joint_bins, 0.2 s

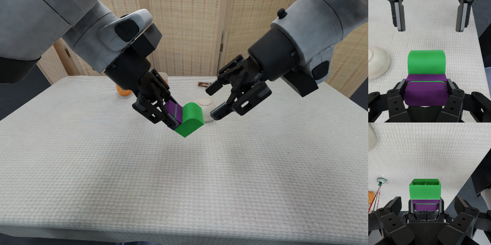R joints 25 -12 -17 -156 61 132 5, 371 -69 182, -1 71 -71, -100 -1 0, 85. L joints -23 -7 0 -154 -64 145 76, 376 21 150, 1 -57 -82, -100 -2 0, 59. Camera 105 -17 362, 74 3 -67, 2 -100 -2

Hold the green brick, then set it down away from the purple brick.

128 128 128 128 128 128 128 255 126 128 130 128 129 128 127 57
